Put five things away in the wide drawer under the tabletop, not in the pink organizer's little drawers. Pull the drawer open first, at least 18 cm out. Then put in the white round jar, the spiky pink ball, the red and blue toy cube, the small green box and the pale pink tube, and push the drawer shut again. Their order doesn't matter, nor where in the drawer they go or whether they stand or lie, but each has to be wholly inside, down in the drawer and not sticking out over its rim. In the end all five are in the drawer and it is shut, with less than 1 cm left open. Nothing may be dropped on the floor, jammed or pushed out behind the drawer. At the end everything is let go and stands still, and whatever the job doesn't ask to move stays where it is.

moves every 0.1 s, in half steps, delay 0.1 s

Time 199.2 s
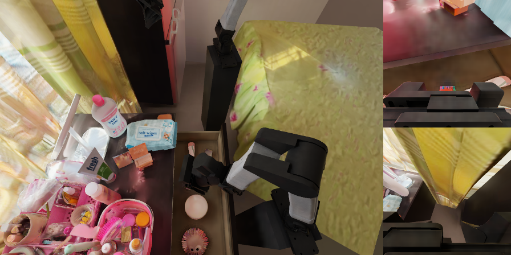C562 R455626433429568484478500598074 L499708296435575510520504598036

L488492512503500505490
L488490512503500505490
L488490510503500505490
L488490510503500505490
L488490510503500505490
L488490510
L488490510
L488490508
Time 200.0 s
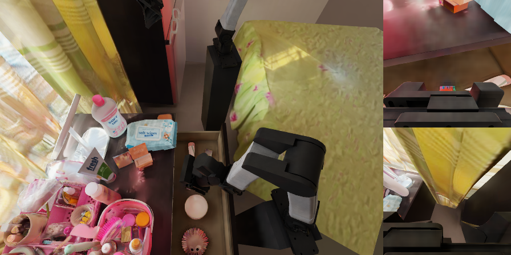C562 R455626433429568484478500598074 L499708297435575510520504598036

L488490508
L489490506
L489492506
L491494504
L496496501
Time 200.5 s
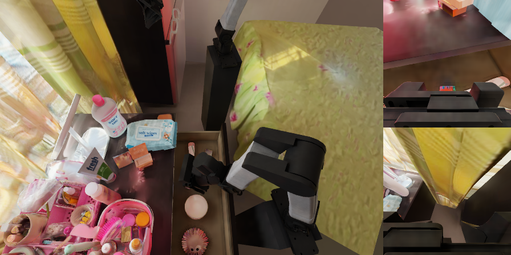C562 R455626433429568484478500598074 L498707298433574511520503598036

hold
hold
hold
L500500498500500500518
